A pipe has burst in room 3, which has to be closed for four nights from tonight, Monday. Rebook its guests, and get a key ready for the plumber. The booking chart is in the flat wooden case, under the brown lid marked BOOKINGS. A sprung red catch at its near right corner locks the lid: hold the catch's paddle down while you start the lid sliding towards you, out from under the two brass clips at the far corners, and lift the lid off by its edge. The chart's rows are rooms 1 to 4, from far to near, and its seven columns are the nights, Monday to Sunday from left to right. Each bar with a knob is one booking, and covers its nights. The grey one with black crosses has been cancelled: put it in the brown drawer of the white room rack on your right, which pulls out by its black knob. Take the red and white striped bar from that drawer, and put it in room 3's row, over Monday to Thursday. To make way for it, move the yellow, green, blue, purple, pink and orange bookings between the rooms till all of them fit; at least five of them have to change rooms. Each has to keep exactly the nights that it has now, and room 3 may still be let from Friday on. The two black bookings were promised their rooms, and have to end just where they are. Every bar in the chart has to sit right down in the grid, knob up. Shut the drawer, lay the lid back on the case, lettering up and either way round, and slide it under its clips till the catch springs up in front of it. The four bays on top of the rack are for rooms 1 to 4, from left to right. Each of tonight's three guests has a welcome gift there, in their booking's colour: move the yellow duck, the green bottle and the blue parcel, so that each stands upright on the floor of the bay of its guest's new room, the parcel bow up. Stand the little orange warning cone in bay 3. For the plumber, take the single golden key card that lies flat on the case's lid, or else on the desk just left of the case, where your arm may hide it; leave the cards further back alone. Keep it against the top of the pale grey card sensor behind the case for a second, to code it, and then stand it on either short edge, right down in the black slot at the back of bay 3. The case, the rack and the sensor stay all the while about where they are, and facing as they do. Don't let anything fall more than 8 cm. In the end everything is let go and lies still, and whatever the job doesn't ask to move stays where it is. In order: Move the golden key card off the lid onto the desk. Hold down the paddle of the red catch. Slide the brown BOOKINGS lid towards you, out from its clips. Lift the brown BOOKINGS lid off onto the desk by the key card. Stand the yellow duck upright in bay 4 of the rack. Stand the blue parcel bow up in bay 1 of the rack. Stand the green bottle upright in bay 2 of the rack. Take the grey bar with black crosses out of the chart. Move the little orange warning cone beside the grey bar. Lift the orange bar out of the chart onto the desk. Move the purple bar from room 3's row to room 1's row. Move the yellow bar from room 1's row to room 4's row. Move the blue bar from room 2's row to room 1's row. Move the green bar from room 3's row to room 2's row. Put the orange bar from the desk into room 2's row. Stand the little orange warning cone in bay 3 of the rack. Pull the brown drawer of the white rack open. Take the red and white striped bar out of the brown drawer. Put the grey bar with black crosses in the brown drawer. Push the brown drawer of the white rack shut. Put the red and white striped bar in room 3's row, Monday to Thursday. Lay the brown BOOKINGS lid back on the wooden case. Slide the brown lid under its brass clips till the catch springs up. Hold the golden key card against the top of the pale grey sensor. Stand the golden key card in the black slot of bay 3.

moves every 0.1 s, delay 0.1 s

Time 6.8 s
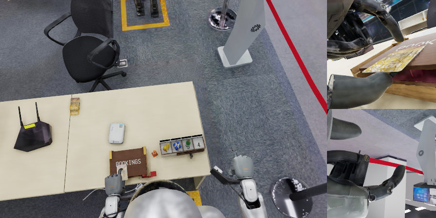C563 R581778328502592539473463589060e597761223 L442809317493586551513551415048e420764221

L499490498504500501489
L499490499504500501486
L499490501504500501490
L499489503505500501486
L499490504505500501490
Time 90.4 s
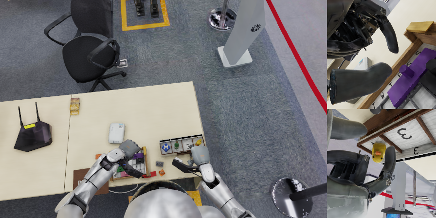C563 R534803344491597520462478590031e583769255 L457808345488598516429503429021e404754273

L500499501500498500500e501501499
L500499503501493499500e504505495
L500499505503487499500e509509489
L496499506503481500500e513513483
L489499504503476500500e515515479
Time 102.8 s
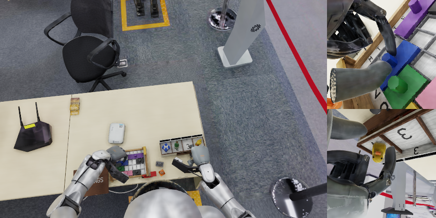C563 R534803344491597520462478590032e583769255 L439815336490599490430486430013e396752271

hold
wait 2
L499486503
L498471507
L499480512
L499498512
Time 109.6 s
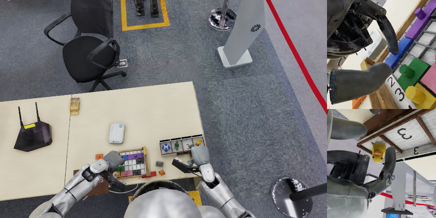C563 R534803344491597520462478590032e583769255 L437809328482598509430494429021e383747263

L500500498
hold
hold
hold
L500508501
L500516501
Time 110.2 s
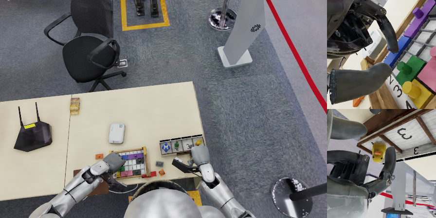C563 R534803344491597520462478590032e583769255 L437809328481598511430494429022e383747262

L500517499
L500512500
L501506501500501500496
L501502501
L501500501500500499488
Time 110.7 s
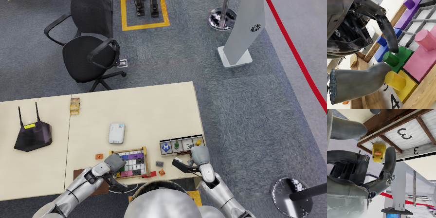C563 R534803344491597520462478590032e583769255 L437815328481598511430494429022e385749262

L501500501500500499488
hold
hold
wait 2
L499489505
L498478509
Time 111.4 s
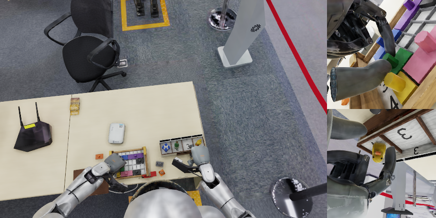C563 R534803344491597520462478590032e583769255 L437815328482598511429495429011e385749263

L498485512
L498497510
L499503508
L499502507
L500502506
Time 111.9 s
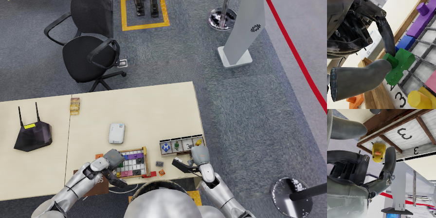C563 R534803344491597520462478590032e583769255 L436811332482598511430495429011e385748265

L499502506
L499503506
L499502505
L500500502
hold
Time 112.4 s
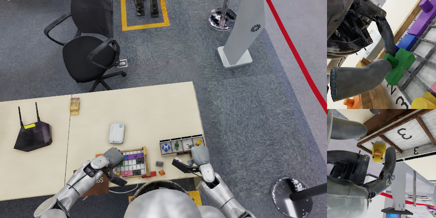C563 R534803344491597520462478590032e583769255 L436812335482598511430495429011e387748267

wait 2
L501503500501500500500
L501505501503500500500
L501505500
L500505499
L500505499
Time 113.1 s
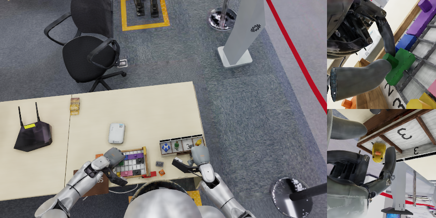C563 R534803344491597520462478590032e583769255 L436813335482597514430497429011e388748267

L500506499
L501507500
L500505500
hold
hold
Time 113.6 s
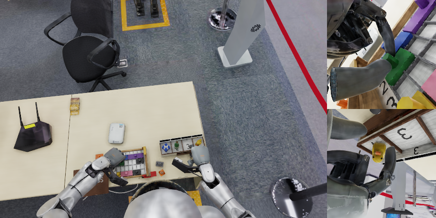C563 R534803344491597520462478590032e583769255 L437815336482597514430497429011e389749267

hold
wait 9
L500501499499500500516
L500501499499500500516
L500501499500500500509
hold
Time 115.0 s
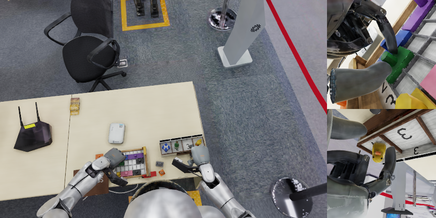C563 R534803344491597520462478590032e583769255 L436816335482597513430497429019e389749267

hold
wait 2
L500495499
L499490498
L490476503500499499500
L482465507500498498500
